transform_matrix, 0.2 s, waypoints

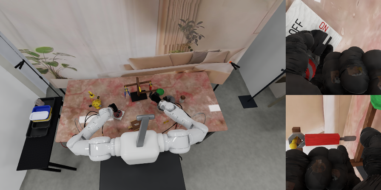R 553 -174 151, 75 -12 -65, -40 -87 -29, 38, tips 6 -120 201, 5 -172 200, 8 -122 129, 21 -120 123, 32 -118 111. L 458 262 45, 1 29 -96, 87 -48 -14, 27, tips -8 122 189, -8 165 191, -1 122 125, 9 123 120, 18 125 101. Camera -197 -17 1426, 50 -3 -86, -9 -100 -2
right matrix: 0.532 -0.400 0.747 0.553 -0.479 -0.869 -0.124 -0.174 0.699 -0.291 -0.653 0.151; gripper: 0.038; thumb: 0.006 -0.120 0.201; index: 0.005 -0.172 0.200; middle: 0.008 -0.122 0.129; ring: 0.021 -0.120 0.123; little: 0.032 -0.118 0.111
left matrix: 0.498 0.867 0.012 0.458 0.827 -0.479 0.293 0.262 0.260 -0.136 -0.956 0.045; gripper: 0.027; thumb: -0.008 0.122 0.189; index: -0.008 0.165 0.191; middle: -0.001 0.122 0.125; ring: 0.009 0.123 0.120; little: 0.018 0.125 0.101

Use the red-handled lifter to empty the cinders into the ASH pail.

right matrix: 0.523 -0.269 0.809 0.557 -0.351 -0.933 -0.083 -0.162 0.777 -0.241 -0.582 0.156; gripper: 0.040
left matrix: 0.497 0.868 0.012 0.458 0.828 -0.478 0.294 0.262 0.261 -0.136 -0.956 0.045; gripper: 0.030; index: -0.008 0.164 0.191
